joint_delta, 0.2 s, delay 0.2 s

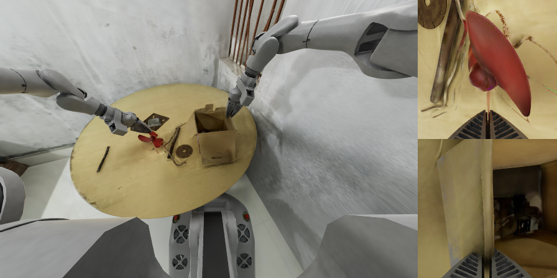R joints 54 -33 -113 -66 -9 60 49, 576 -98 167, 6 24 -97, -6 97 24, 7. L joints -63 64 147 -66 45 -52 15, 548 382 75, 30 -44 -85, -25 82 -52, 1. Base. Head 0 50. Camera 44 25 598, 64 -1 -77, -1 -100 1

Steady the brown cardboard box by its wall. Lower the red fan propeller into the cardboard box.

R500500500500500500500493 L350534522392363463264499 B500500500 E500500
